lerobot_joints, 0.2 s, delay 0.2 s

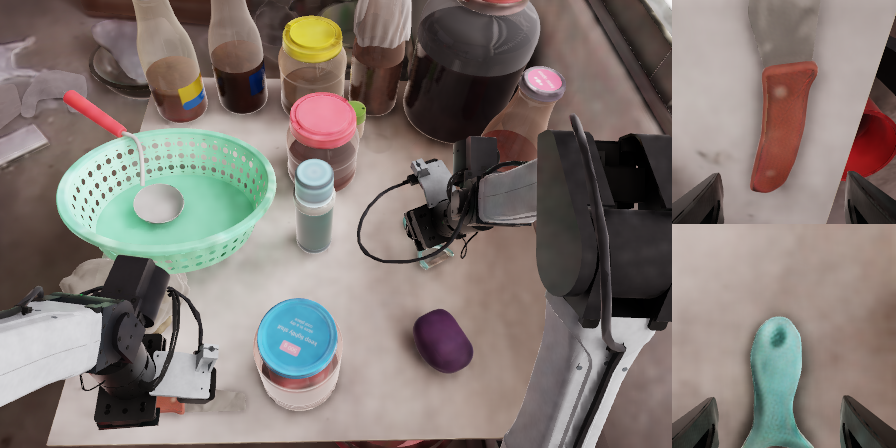R joints -2 121 61 -4 -11 -23, 439 -206 50, 45 17 -88, 40 -92 3, 62. L joints -8 81 23 -34 -7 78, 155 220 63, 0 12 -99, -100 -9 -1, 60. Camera -1 -13 718, 55 -4 -83, -2 -100 4
{"right_j1.pos": -2.4, "right_j2.pos": 120.9, "right_j3.pos": 61.2, "right_j4.pos": -3.6, "right_j5.pos": -10.6, "right_j6.pos": -23.5, "right_grip.pos": 63, "left_j1.pos": -7.6, "left_j2.pos": 80.6, "left_j3.pos": 22.9, "left_j4.pos": -33.6, "left_j5.pos": -6.8, "left_j6.pos": 77.6, "left_grip.pos": 61}

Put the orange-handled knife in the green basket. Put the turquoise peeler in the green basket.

{"right_j1.pos": -3.0, "right_j2.pos": 121.2, "right_j3.pos": 62.2, "right_j4.pos": -3.3, "right_j5.pos": -15.1, "right_j6.pos": -26.9, "right_grip.pos": 62, "left_j1.pos": -7.9, "left_j2.pos": 81.8, "left_j3.pos": 22.5, "left_j4.pos": -31.2, "left_j5.pos": -7.2, "left_j6.pos": 79.9, "left_grip.pos": 60}
